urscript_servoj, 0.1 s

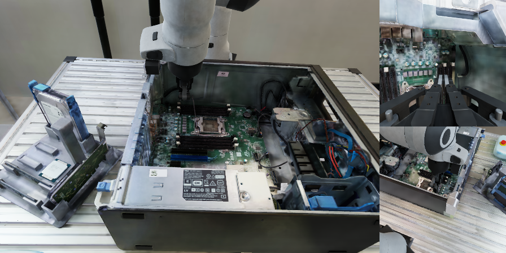R joints 22 -6 -18 -160 -10 135 37, 296 10 105, -31 -10 -95, -89 -33 32, 1. Camera 753 162 459, -69 -19 -70, -32 95 5
servoj([0.3888, -0.1034, -0.3224, -2.7870, -0.1675, 2.3586, 0.6431])
rq_move(251)

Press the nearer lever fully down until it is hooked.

servoj([0.4318, -0.1240, -0.2783, -2.8163, -0.1271, 2.3638, 0.7258])
rq_move(254)
